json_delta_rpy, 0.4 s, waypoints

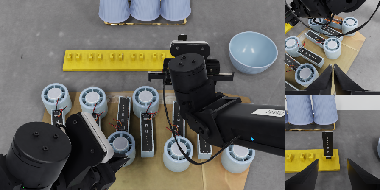R 494 -98 100, 92 -3 -40, -3 -100 0, 39. L 216 35 187, 49 -65 -59, -83 -56 -7, 0. Camera 2 -1 700, 55 1 -83, 1 -100 0

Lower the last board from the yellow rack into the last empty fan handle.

{"right": {"position": {"x": 25.5, "y": 6.9, "z": -6.1}, "rotation": {"roll": -0.6, "pitch": -4.4, "yaw": 1.4}}, "left": {"position": {"x": -12.4, "y": -7.5, "z": 13.6}, "rotation": {"roll": -6.7, "pitch": -0.6, "yaw": 2.5}}}
